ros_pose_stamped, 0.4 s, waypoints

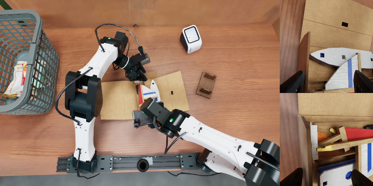R 218 -25 68, 40 21 -89, 90 8 42, 54. L 388 3 98, -23 -74 -64, -91 -7 41, 54. Camera 60 30 793, 33 -1 -95, -3 -100 0
right_pose: {position: {x: 0.2183, y: -0.0252, z: 0.0676}, orientation: {x: 0.641, y: 0.732, z: 0.217, w: 0.081}}
right_gripper: {position: 0.0544}
left_pose: {position: {x: 0.3881, y: 0.0027, z: 0.0976}, orientation: {x: 0.718, y: -0.550, z: 0.146, w: 0.400}}
left_gripper: {position: 0.0541}

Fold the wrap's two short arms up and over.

right_pose: {position: {x: 0.2195, y: -0.0239, z: 0.0695}, orientation: {x: 0.641, y: 0.731, z: 0.220, w: 0.081}}
right_gripper: {position: 0.0539}
left_pose: {position: {x: 0.3881, y: 0.0038, z: 0.0927}, orientation: {x: 0.721, y: -0.549, z: 0.144, w: 0.396}}
left_gripper: {position: 0.0553}
